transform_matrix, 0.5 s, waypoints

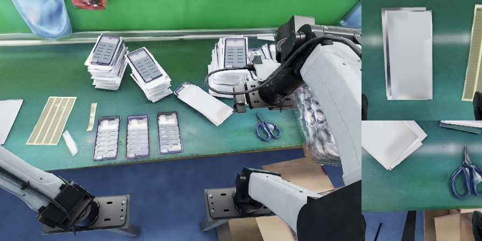R 209 -242 164, 29 1 -96, 5 -100 0, 98. L 281 536 146, 30 0 -95, 4 -100 1, 97. Camera -91 -5 562, 55 -8 -83, -8 -100 4
right matrix: 0.957 0.045 0.288 0.209 0.044 -0.999 0.011 -0.242 0.288 0.002 -0.958 0.164; gripper: 0.098
left matrix: 0.953 0.038 0.302 0.281 0.039 -0.999 0.004 0.536 0.302 0.008 -0.953 0.146; gripper: 0.097

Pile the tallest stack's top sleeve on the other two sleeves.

done
